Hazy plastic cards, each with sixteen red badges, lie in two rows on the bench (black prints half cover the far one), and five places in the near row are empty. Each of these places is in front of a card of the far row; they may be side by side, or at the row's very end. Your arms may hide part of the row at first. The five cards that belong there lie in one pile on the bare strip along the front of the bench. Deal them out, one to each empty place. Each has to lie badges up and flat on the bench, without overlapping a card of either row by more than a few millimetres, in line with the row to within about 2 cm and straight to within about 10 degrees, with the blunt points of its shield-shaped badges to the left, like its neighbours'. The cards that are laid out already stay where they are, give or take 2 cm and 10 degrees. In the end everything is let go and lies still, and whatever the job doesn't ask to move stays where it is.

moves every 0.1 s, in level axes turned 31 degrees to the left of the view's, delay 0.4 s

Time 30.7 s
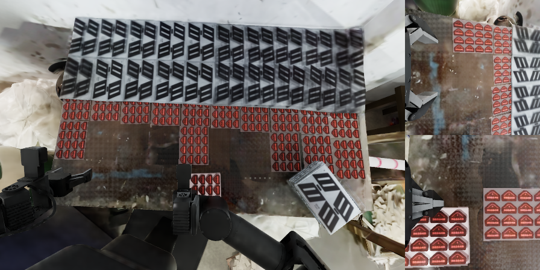C551 R455700382505599513586503448000e494634303 L386679449521593531583500444094e322605380

R520500488
R520500487
R521499487
R521499486
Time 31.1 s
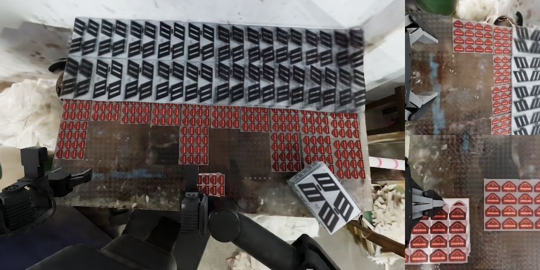C551 R460700379505599513586503448000e498629300 L386679449521593531583500444094e322605380

R521499487
R520499487
R520499487
R520499487
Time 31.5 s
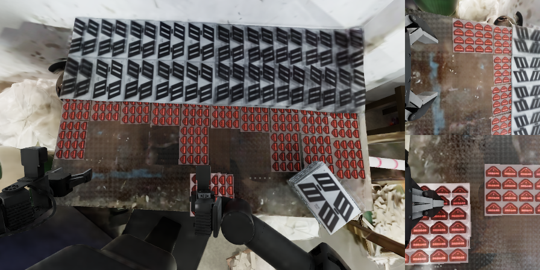C551 R467700374504599513586503448000e501624294 L386679449521593531583500444094e322605380

R521499488
R519499489
R517500490
R513500493
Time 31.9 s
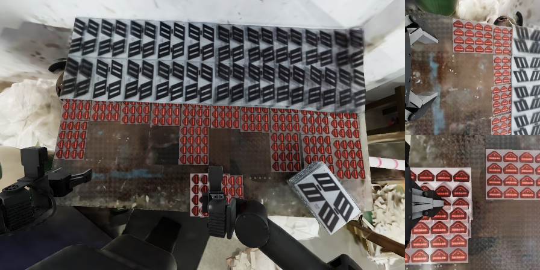C551 R475700368504599513586503448000e504618289 L386679449521593531583500444094e322605380

R510500494
R506500497
R503500499
hold
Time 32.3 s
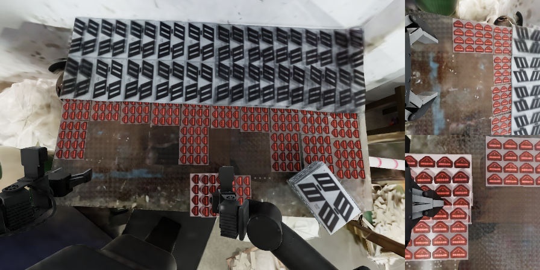C551 R481700364504599513586503449000e505613285 L386679449521593531583500444094e322605380

hold
hold
hold
R500501501
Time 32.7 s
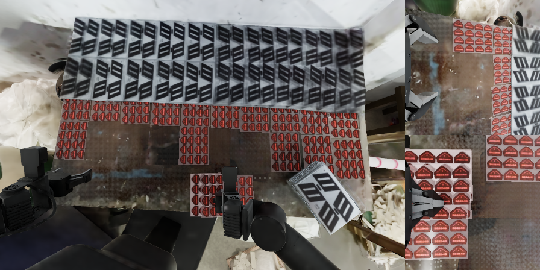C551 R483700363505599513586503448000e505612284 L386679449521593531583500444094e322605380

R503501499
R506501496
R511500493
R514501491
R516501490
R516501489
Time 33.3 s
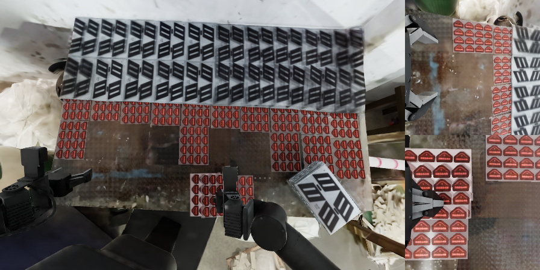C551 R484700363504599513586503449000e505612283 L386679449521593531583500444094e322605380

R514500490
R512500492
R508500495
R506500496
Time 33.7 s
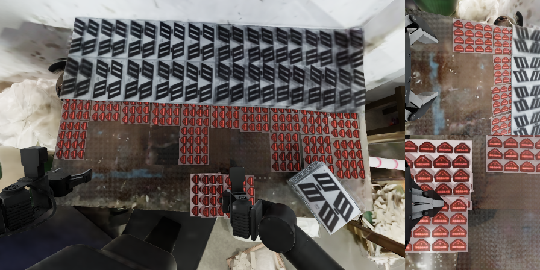C551 R488700360504599514586503449000e506609281 L386679449521593531583500444094e322605380

R503500498
R502500499
hold
hold
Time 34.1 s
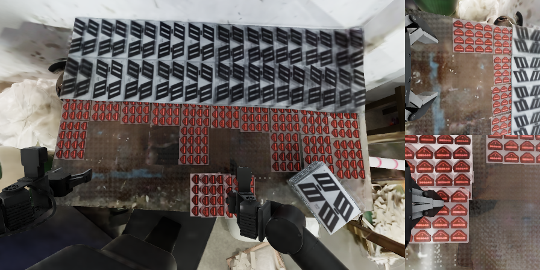C551 R492700357504599513586503449000e506606279 L386679449521593531583500444094e322605380

L513503490497500502500
L526505481494500504500
L547507473492500504500e534561519
L557509468491499505500e527552534
L560513454488499508500e506533561
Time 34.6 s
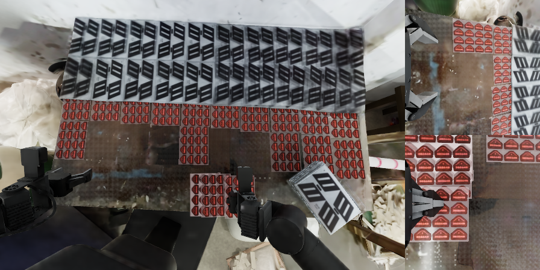C551 R493700357505599513586503449000e506606279 L386679448519594530583501444094e323607381

L564515444487500509500e483501664
L558518434486503510500e524480740
L546522429487504514500e586477747
L528531425488502522500e654476726
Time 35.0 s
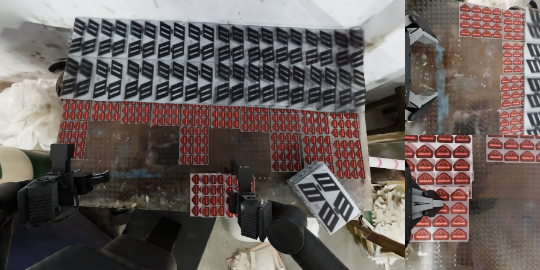C551 R493700357505599513586503449000e506606279 L399682439511597522585502447094e331623390

L509543431491499530500e681475684
L494558441496497538500e686476643
L487572451501496543500e682478605
R509496493500500499500 L488582461507496544500e674481569
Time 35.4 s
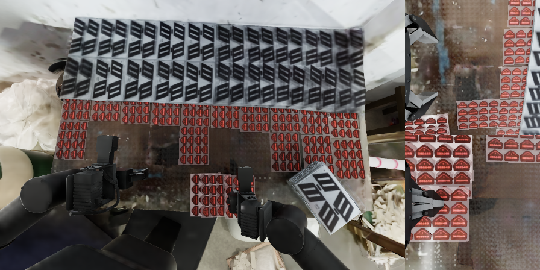C551 R493700357505599513586503449000e506606279 L431679418523597503581482444094e336630426

R519493487500500498500 L498584467511497541500e662484535
R527496483500500496500 L507577477514499532500e639485511
R528500482500500496500 L520560483514500520500e610487493
R522503484 L527532490509502507500e568489487
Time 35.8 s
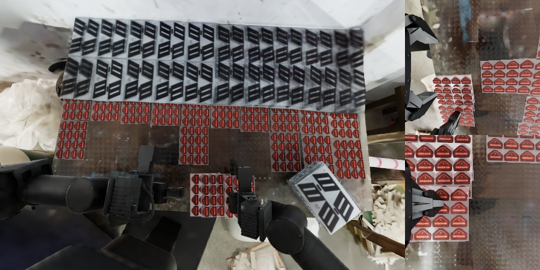C551 R493700356505599513586503449000e506605278 L446679389517596476580473447094e366637448

R517504488500500498500 L523511487
R511505493 L512506490499500500500
R507505494 L507506491
R503505496 L505505495e516491501
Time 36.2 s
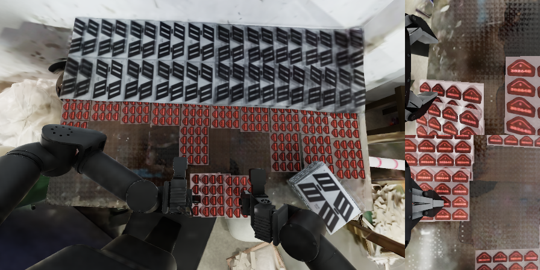C551 R503699350509599513586499449000e506600274 L447701376483597483585505448094e404635451

R501505497 L503504497e518489503
R499503499 L502503503
R498502499 L501503503
R499502499 L500503503
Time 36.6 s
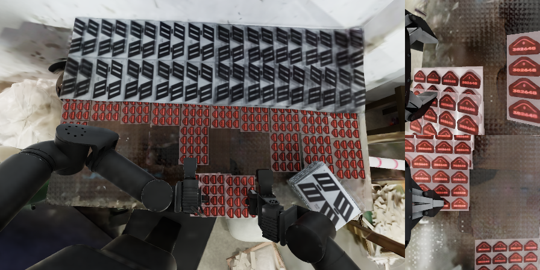C551 R508701347510599514586498449000e506598273 L452704372483597482585505448095e411635448

R498502499 L500503503
R498502499 L500503503
R498502499 L500502502
R498502499 L500502502
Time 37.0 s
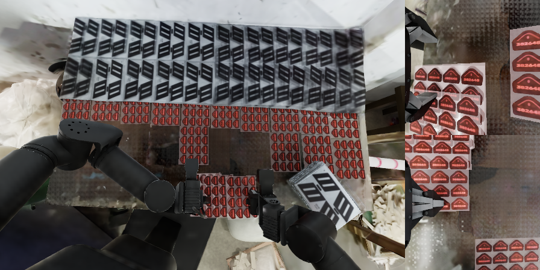C551 R508701347510599514586498449000e506597273 L453704371483597482585505447096e415632448

R498502499 L500503503
R504502496 L500503503
R510502492 L500502503
R517503488 L500502503
R521504485 L500503503e511492504
R519503486 L500503503e513490504
R516503486 L501502504
R508500490 L500500503
R502497495 L500497503
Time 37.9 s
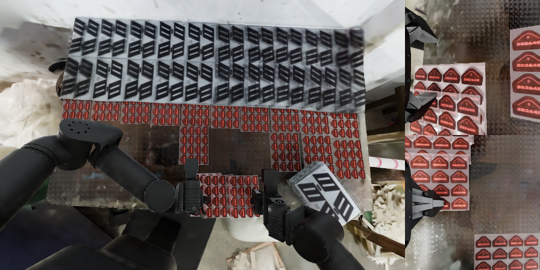C551 R512701345509598515586500449000e505596272 L453704371483597481585505447096e415632449

R500488498 L500488503
R499480501 L500480502e511487507
R501485502 L502485500e511489506
R500494502 L505493501
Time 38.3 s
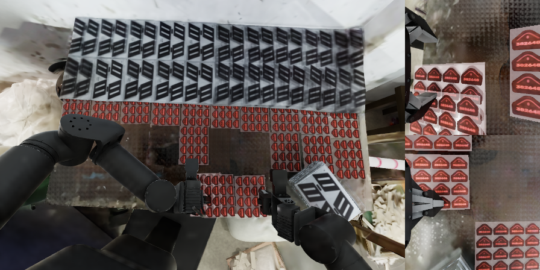C551 R517702341510599514586498449000e505594271 L453704371483597482585505447096e418630450

R498499501 L502498500
R499500500 L501499499
hold
L502499499
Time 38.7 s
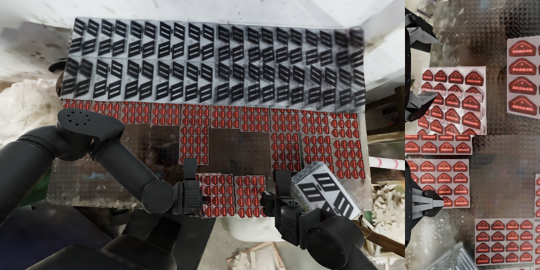C551 R517696341510599513586498449000e505591270 L452699372482597482585506448095e421627452

hold
hold
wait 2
R496501507502499499540 L494491507501501499500
R493501513504499498540 L488481515
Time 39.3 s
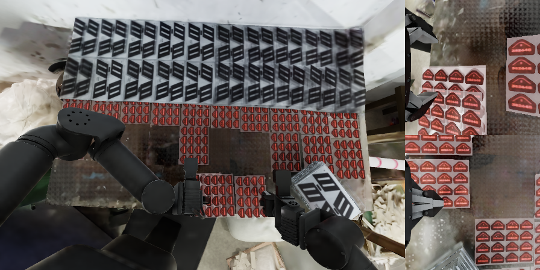C551 R517696341510599513586498449000e505591270 L453699372483597483585506447095e421626452

R489505519507499497540 L476479531503501497500
R487508523508499497540 L469482543505500496500e483474538
R485512519507499499540 L460486549506501496500e478469541
R488514516506499499540 L462487551506501495500
R491514511504499499528 L460490551506501496500
R493514507502499500515 L460492551506501496500
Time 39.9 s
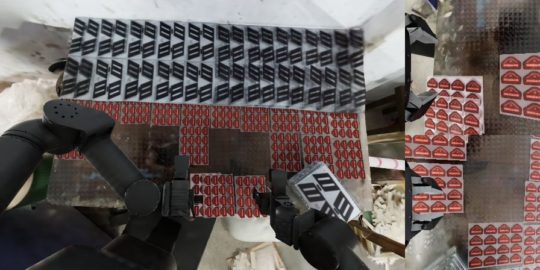C551 R516697347515597521586498450045e505593270 L446693380486598485585504447095e417622459

R496512504501500500506 L459493551506501496500
R497510503 L458494552506500497500
R498508502 L458495552506500497500
R499507501 L459495551506499496500
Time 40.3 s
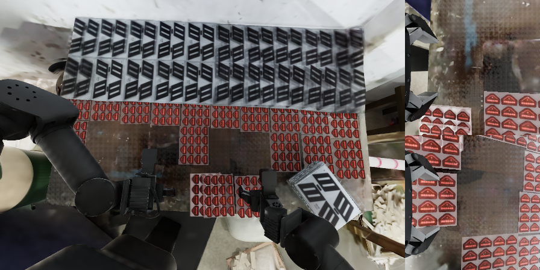C551 R512701353516595528587499451091e504597271 L432688399493600493584502445095e404610474

R499506501 L466496543505499497500
R498505501 L472497535504498498500
R499504501 L484497525503498498500
R499504500 L489498518502498499500
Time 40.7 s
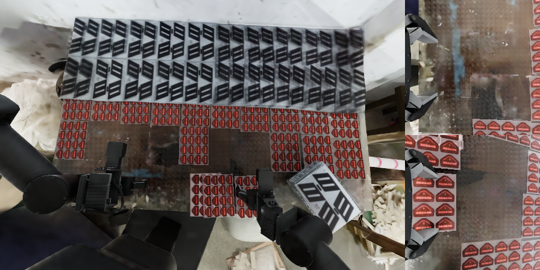C551 R511705354516594529587500451094e504599272 L416686418500600501582500443095e380596483

R499504500 L497499510
R499503499 L499500505
R498503499
R498503499
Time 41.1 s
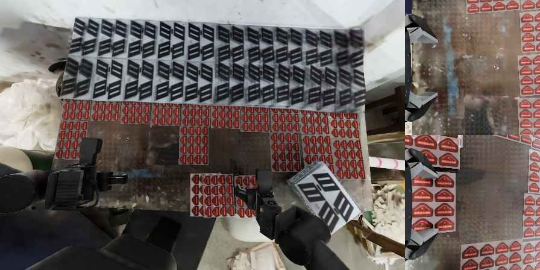C551 R511706354517594529587500451095e504600273 L406684430503600505582500443095e355586480

R498503499
R498503499
R498503499
R498503499
R498503498
R498502497
R506502497500501501500
R514502496500503501500
R520501497499504500500
R520501497499503499500
R514501506
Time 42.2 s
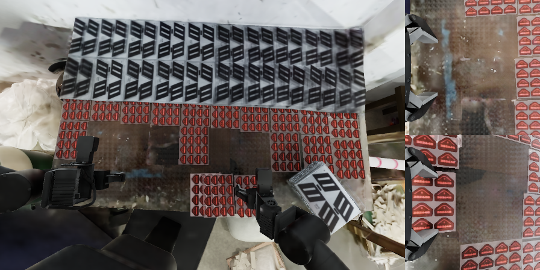C551 R512706354516594529587500451096e504600273 L406684431504600506583500444095e350585479

R510502513
R510501517
R511501516
R511501516
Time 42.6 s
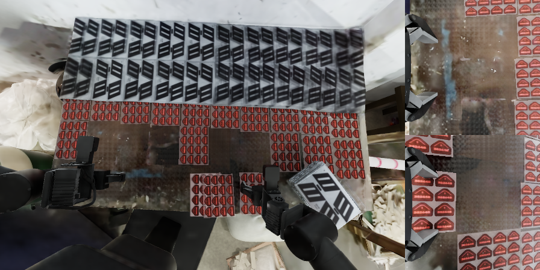C551 R518706354517594529585500448097e505600274 L406684431504600506583500444095e350585479

R510501516
R510501516
R511502516
R511502516
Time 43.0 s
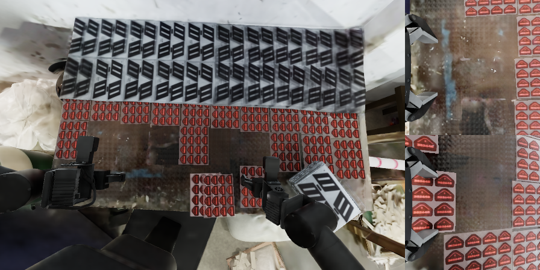C551 R522706360517594529585500448097e507603278 L406684431504600506583500444095e350585479

R510502515
R510501515
R510501515
R510502516
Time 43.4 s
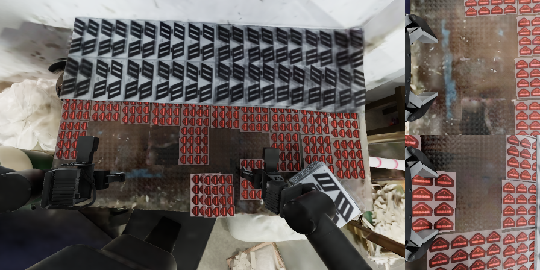C551 R526706366518594529585500448097e508606282 L406684431504600506583500444095e350585479

R510502516
R509502516
R509502515
R509502515
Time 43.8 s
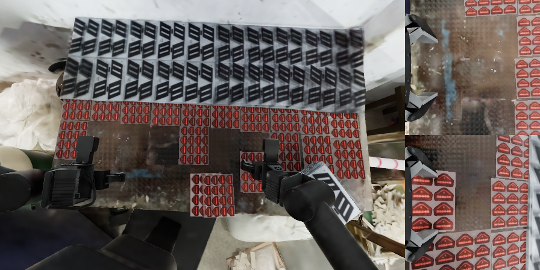C551 R530706372518594529585500448097e510608288 L406684431504600506583500444095e350585479

R510502515
R510502516
R510502516
R509502515
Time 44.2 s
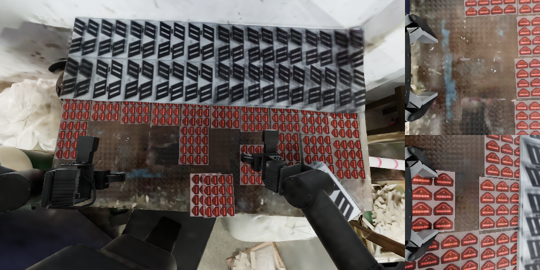C551 R534706378518594529585500448097e512610294 L406684431504600506583500444095e350585479

R509502514
R506503510
R503504506499500501500
R502500503
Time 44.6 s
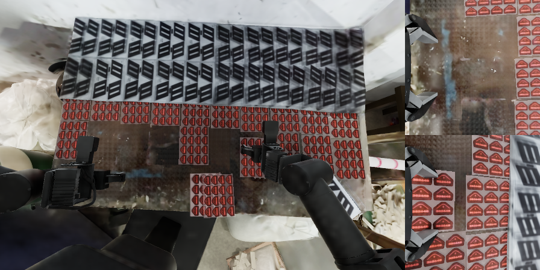C551 R538706385518594529585500447097e513612300 L406684431504600506583500444095e350585479

R502495502500500500500
R500489501
R500485501
R502478501
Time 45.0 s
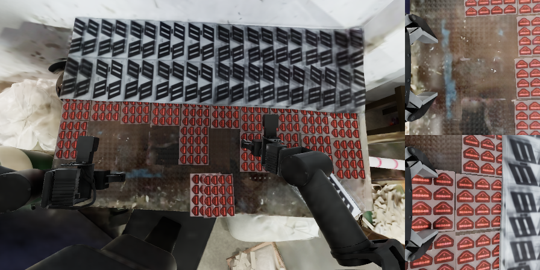C551 R541706388518594529585500447097e514612304 L406684431504600506583500444095e350585479

R502474501
R503482501
R503493501
hold
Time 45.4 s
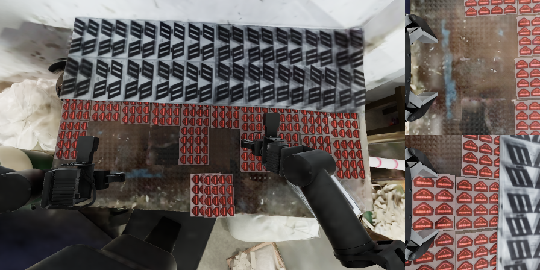C551 R540702389517594529585501448096e515611304 L406684431504600506583500444095e350585479

hold
R489497491498500500460
R477494481497499501460
R461493469495499503460
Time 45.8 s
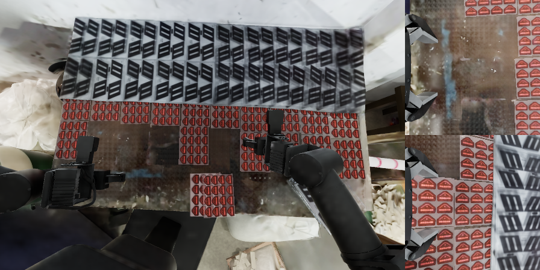C551 R541696389517594529585500448096e515608302 L406684431504600506583500444095e350585479

R452493461494499503460
R447494459494498503460
R447494459494498503460
R446497458494498503472
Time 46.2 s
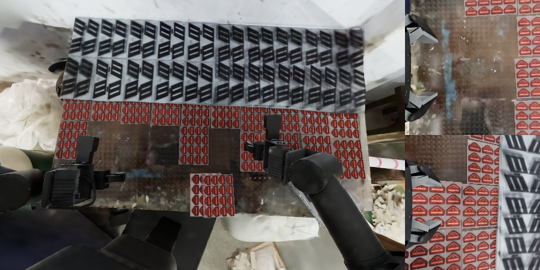C551 R535694384517595526585500448062e515607298 L406684431504600506583500444095e350585479

R445501457494498503487
R452507463494499503500
R461511470495499503500
R476513482497500502500
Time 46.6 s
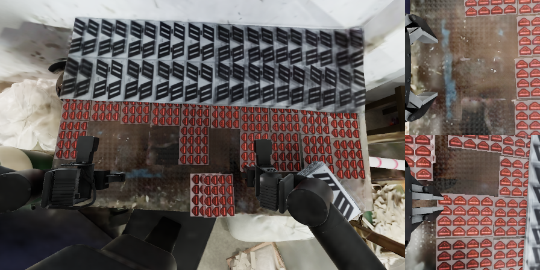C551 R515691368513597518586498450007e511604285 L406684431504600506583500444095e350585479

R487514490
R495508496
R497504499
hold
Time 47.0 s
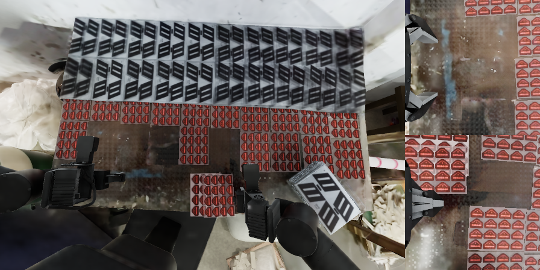C551 R498694356510599512587498451000e507602278 L406684431504600506583500444095e350585479

hold
R500504501
R501508501
R500508500
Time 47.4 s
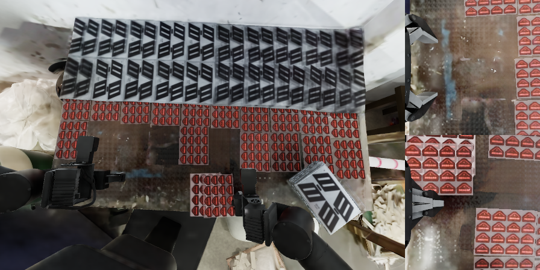C551 R496696354509599511587497451000e506603277 L406684431504600506583500444095e350585479

R500509501
R501510501
R500509501
R499507500
R499505500
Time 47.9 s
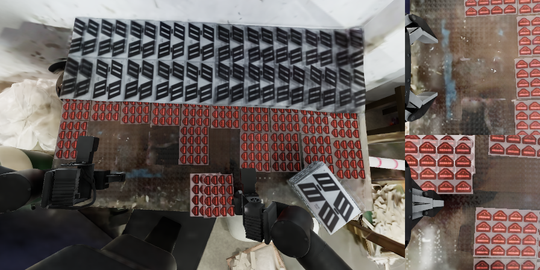C551 R497699354509599511587497451000e506603278 L406684431504600506583500444095e350585479

R499505500
R499505501
R499505501
R499503500
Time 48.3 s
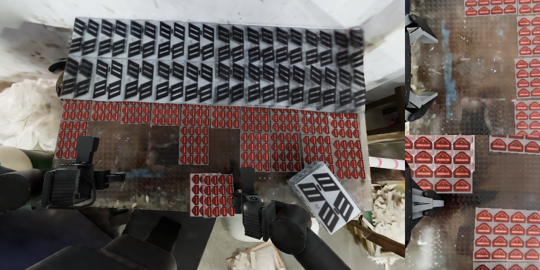C551 R497702354509599511587497451000e506605278 L406684431504600506583500444095e350585479

R499500500
R499497500
R499498500
R500500501
R501503500
R501504500
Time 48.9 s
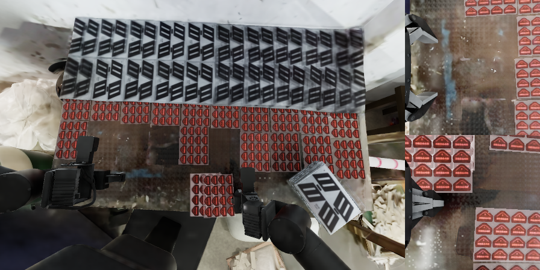C551 R497702354509599511587497451000e506605278 L406684431504600506583500444095e350585479

R500500500
hold
R500499500
hold
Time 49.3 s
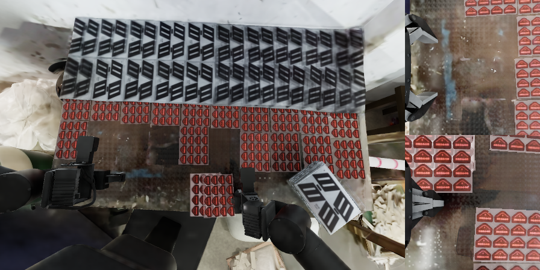C551 R497702354509599511587497451000e506605278 L406684431504600506583500444095e350585479

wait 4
R500498500e500499500
R499496500e501498500
R500495501e501498500
R500497500e500500500
hold
hold
hold
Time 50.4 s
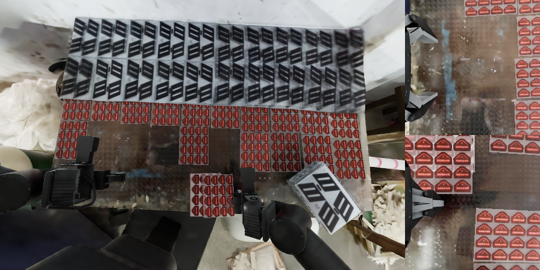C551 R497701354509599511587498451000e506605278 L406684431504600506583500444095e350585479

hold
hold
hold
hold
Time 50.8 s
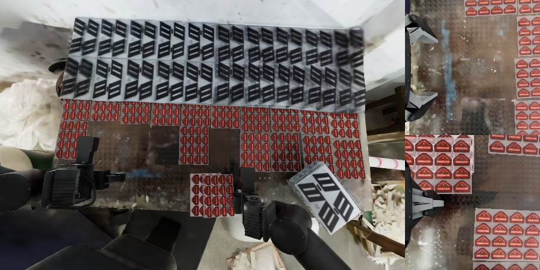C551 R497701354509599511587498451000e506605278 L406684431504600506583500444095e350585479

hold
R496500502
R492500504
R488500507
R487500508
R485501509
R484501511
R480500513
R478500515
